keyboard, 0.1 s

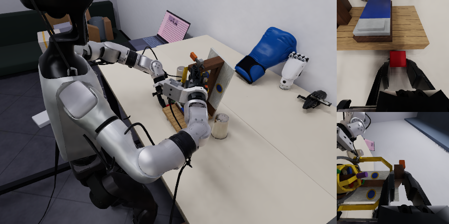R 75 326 571, 1 -21 98, 13 -97 -21, 18. L 0 571 697, 33 77 -55, -86 1 -51, 32. Camera 585, 0 65 76, 100 1 0

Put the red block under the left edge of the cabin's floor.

R> x18 L> s1 x32
